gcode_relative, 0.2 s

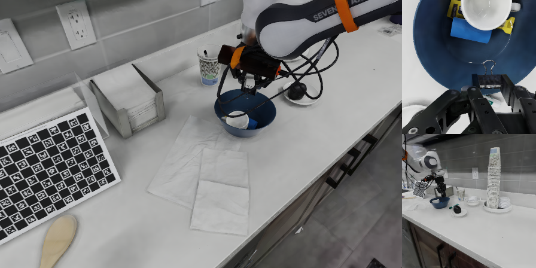R 654 105 106, 7 -11 -99, 90 44 2, 32. Camera 258 602 592, 52 -42 -74, -62 -78 1

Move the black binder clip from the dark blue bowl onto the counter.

G91 G1 X-0.2 Y0.3 Z-0.1 A0.0 B0.0 C0.0 S0.4
